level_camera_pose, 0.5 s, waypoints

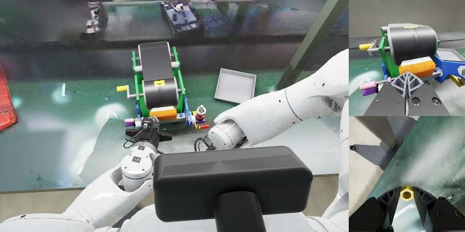R 159 858 306, 0 100 0, -64 0 77, 27. L -70 737 417, 11 42 90, 99 1 -12, 0. Camera 872, 0 87 50, 100 0 0
R540714327500600500436500577027 L483684354511542590599501488000

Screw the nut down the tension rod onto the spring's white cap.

R540705327500600500436500577000 L482684354
